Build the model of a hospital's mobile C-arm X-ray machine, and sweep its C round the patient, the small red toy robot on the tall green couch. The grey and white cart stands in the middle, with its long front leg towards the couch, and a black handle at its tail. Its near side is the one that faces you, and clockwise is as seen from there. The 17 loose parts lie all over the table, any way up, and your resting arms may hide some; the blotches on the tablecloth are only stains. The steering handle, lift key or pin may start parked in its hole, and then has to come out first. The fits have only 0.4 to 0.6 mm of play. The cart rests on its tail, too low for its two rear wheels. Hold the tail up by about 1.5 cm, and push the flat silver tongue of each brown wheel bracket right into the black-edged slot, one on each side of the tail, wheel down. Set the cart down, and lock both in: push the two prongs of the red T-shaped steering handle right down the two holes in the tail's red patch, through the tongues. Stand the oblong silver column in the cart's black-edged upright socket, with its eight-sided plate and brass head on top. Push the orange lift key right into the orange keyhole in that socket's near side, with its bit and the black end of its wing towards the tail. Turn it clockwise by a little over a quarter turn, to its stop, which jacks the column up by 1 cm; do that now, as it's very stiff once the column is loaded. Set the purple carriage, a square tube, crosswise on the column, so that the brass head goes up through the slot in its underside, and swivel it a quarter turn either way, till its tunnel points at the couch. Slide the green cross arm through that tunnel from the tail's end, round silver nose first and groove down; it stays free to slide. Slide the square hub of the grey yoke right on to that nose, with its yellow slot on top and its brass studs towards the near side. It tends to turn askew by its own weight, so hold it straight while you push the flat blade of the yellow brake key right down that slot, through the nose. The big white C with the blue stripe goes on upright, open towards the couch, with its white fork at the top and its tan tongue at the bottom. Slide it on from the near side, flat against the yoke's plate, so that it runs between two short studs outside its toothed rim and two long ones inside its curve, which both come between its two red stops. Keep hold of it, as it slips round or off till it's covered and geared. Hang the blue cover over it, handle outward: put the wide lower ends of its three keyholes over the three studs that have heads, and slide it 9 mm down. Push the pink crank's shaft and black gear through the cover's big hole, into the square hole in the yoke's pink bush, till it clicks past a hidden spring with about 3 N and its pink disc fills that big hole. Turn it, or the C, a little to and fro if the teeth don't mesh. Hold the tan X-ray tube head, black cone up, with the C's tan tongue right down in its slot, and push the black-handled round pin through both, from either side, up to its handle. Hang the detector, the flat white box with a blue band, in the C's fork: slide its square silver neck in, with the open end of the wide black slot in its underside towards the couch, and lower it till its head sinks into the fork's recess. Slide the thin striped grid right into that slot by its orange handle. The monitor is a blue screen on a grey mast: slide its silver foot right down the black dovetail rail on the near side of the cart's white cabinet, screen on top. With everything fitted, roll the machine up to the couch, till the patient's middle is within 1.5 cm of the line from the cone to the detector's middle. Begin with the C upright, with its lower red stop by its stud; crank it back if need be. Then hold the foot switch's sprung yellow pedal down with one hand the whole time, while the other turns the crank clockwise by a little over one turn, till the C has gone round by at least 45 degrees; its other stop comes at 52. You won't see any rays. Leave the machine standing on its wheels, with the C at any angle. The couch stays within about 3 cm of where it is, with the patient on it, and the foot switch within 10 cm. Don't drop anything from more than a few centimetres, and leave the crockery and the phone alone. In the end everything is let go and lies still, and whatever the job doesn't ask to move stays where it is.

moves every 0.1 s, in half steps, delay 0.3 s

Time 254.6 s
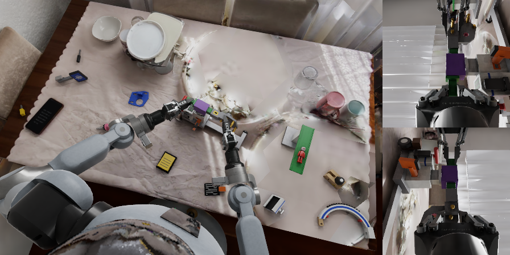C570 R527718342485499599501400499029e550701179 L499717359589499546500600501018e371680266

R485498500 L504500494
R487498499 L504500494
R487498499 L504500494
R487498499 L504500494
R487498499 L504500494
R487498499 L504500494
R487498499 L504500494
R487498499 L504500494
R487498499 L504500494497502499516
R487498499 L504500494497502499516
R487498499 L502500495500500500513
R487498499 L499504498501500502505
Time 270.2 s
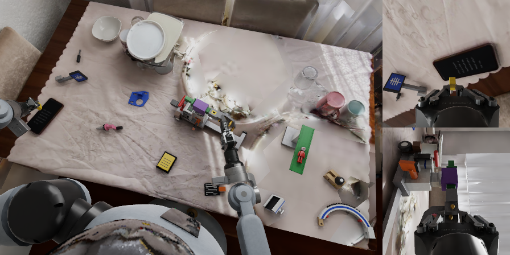C570 R525718342482498598502400499029e552701180 L343731361488586550419520445013e349633238

L551482512502494490490
L551484512500494491490
L562484512499490487490
L577480516500490485490
L551486510500494489490
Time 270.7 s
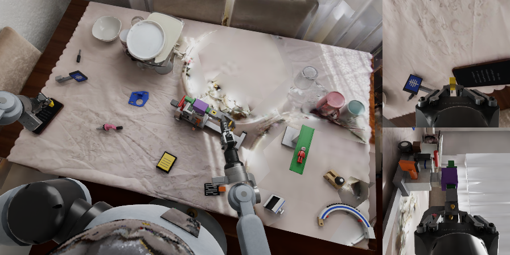C570 R525718342482498598502400499029e552701180 L355728362492587548427528438013e349636240

L551488510498494490490
L560488511496490486490
L579484515497490484490
L549490507498494490490
L551490506498494490490
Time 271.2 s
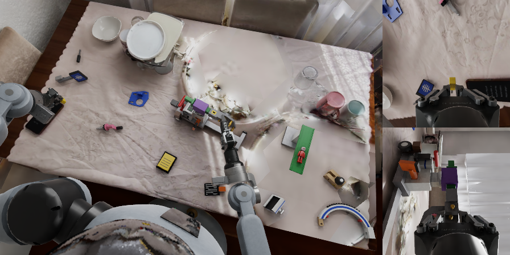C570 R525718342482498598502400499029e552701180 L371724365499589546436535431013e349638244

L560490506496488486490
L577486511495490485490
L551492506496494491490
L551492506495494489490
L563490503493490484490
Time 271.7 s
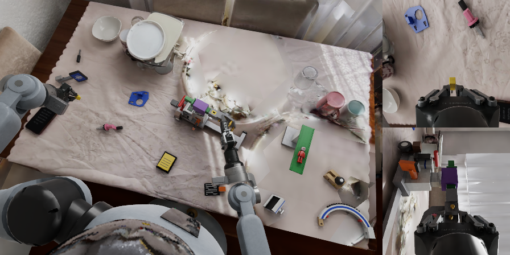C570 R525718342482498598502400499029e552701180 L385722366504590543447539425013e349640250

L573486507494490483490
L547492503495494489490
L548492500492496488490
L562488501491492484490
L570486504490490483490
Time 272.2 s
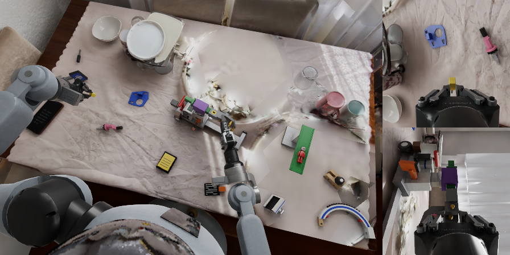C570 R525718342482498598502400499029e552701180 L401720367513591539458540419013e349642259

L545492502495494489490
L544492500495496489490
L562490496490494483490
L572484499487494482490
L542490501492496488490
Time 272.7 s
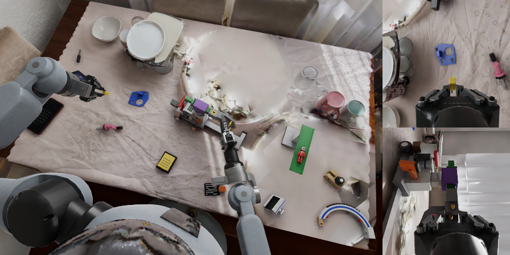C570 R525718342482498598502400499029e552701180 L415718367522592533469539413013e350642267

L543490498492496488490
L558488494488494483490
L568484496487496482490
L541490499492498488490
L540490497493498490490
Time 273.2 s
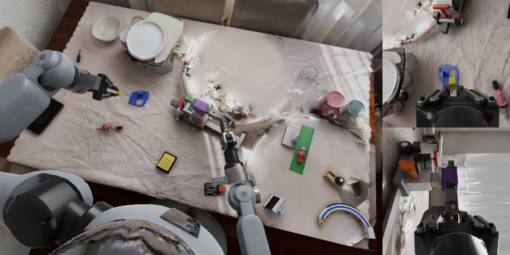C570 R525718342482498598502400499029e552701180 L431714365535590525478534408013e351641274

L559486491489498485490
L568482490487500482490
L540490497492498488490
L540490495491498491490
L558484487489500485490
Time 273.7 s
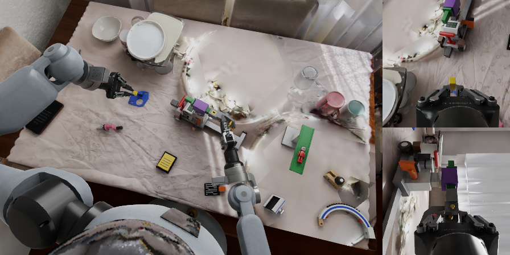C570 R525718342482498598502400499029e552701180 L445711363546587518483528405013e352639281

L565480489488502483490e510486533
L541490493491500491490
L541488495493502490490
L555484486490502487490
L562482486490504487490
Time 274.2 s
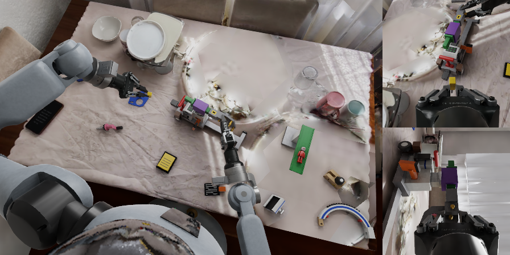C570 R525718342482498598502400499029e552701180 L459707359557582509486520403013e354635289

L540490491494502492490
L538492492492502492490
L556486484489504490490
L562482486491506491490
L535496489496504495490
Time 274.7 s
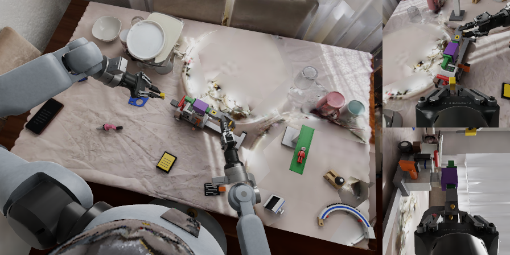C570 R525718342482498598502400499029e552701180 L473703355566575500486512402013e358624298

L536498488495506498490
L556488484493508494490
L568482485495512494490
L542494490496506495490
L543494494497508497490
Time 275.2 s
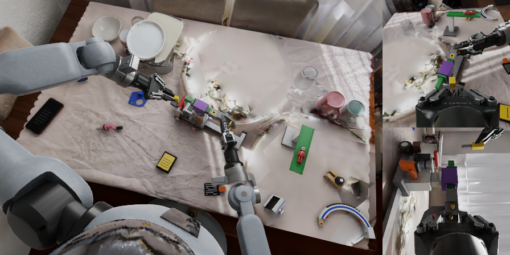C570 R525718342482498598502400499029e552701180 L486700351570571492482508402013e366606309

L558492487495514498490
L571486488497518499490
L544494496499510498490
L544496496500514500490
L553500492499518503490
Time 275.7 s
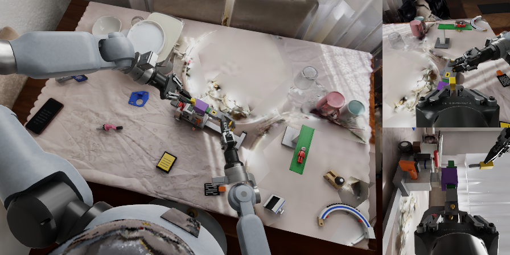C570 R525718342482498598502400499029e552701180 L502697346571568480470503405013e382596322

L559492495501520502490
L536498502501512502490
L530502504502510504490
L529504500501510502490
L529504500503510501490
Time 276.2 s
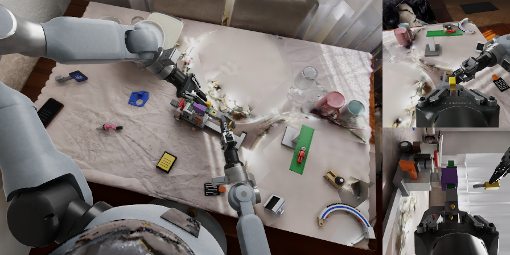C570 R525718342482498598502400499029e552701180 L512696344567569471458502409013e396592330

L521506504501508502490
L516502502500506500490
L511504504
L508510503500502500490
L510512502503504501490
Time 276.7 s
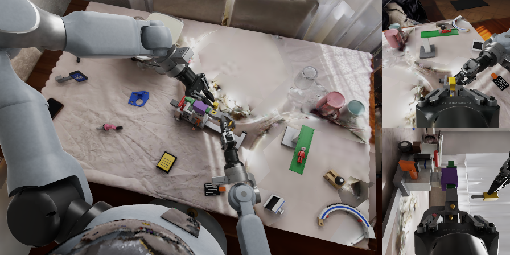C570 R525718342482498598502400499029e552701180 L518697343562570466450502413013e406592334

L508508503
L505506502
L503506503
L503504503
L503500503
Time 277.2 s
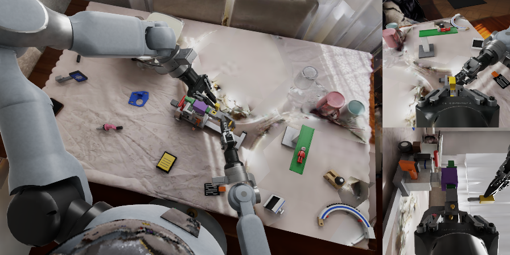C570 R525718342482498598502400499029e552701180 L519700343561571465449502414013e409592335

L503500503
L503498503
L503498503
L503498503
L503498503
L503498503
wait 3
L498504501
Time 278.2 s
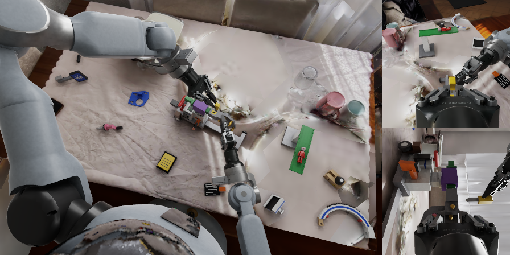C570 R525718342482498598502400499029e552701180 L520700343561571465449503414013e409593335

L496506502
L493510503
L490510507
L490512507
L493514503
L496512500
L498512501
L499506503
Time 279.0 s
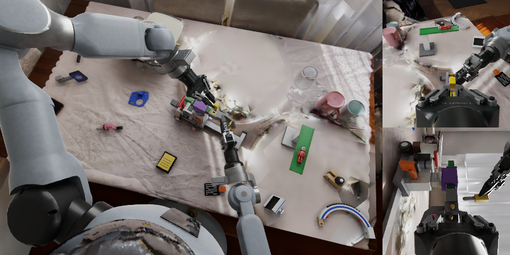C570 R525718342482498598502400499029e552701180 L519703344562571465448503414013e409594335

hold
hold
hold
hold
L497498499
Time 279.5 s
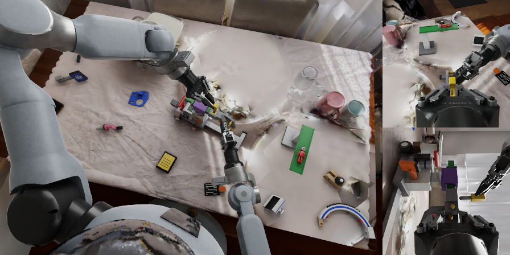C570 R525718342482498598502400499029e552701180 L518704345562571465449503414013e409595336

L497494499
L497492499
L497492497
L497500497
L497506497
L497510497
L499510498
L499506498
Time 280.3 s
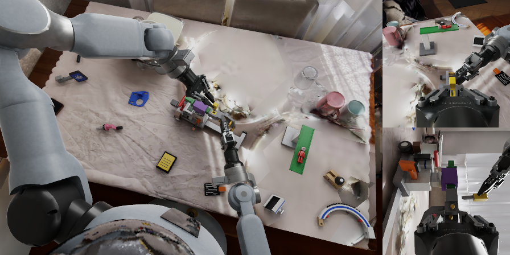C570 R525718342482498598502400499029e552701180 L518703345562571465448503414013e408594335

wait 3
L500502500
L498504501
L498506501
L500508500
L500506500
L500506500
